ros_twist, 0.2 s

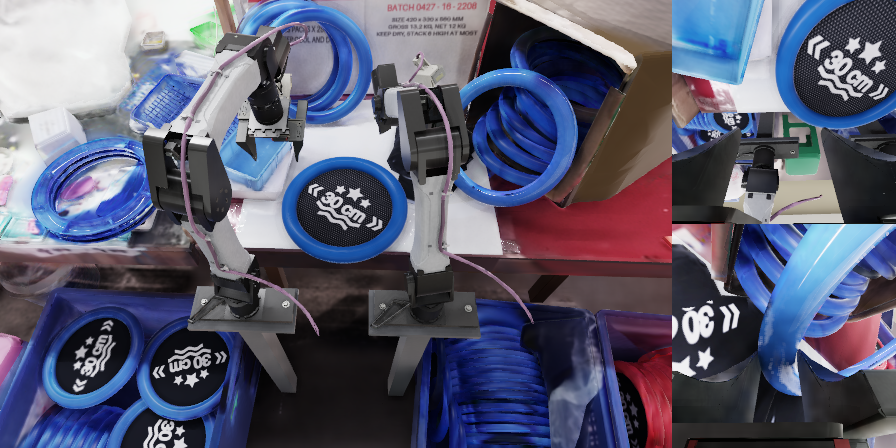R 426 -263 99, 35 -88 -33, -73 -47 49, 37. L 266 127 186, 18 -2 -98, -3 -100 1, 86. Camera -332 -51 853, 54 6 -84, 4 -100 -4

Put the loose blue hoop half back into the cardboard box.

right_twist: {linear: {x: -0.005, y: 0.001, z: -0.002}, angular: {x: 0.00, y: 0.04, z: 0.00}}
right_gripper: {position: 0.000}
left_twist: {linear: {x: 0.000, y: 0.000, z: 0.000}, angular: {x: 0.00, y: 0.00, z: 0.00}}
left_gripper: {position: 0.087}
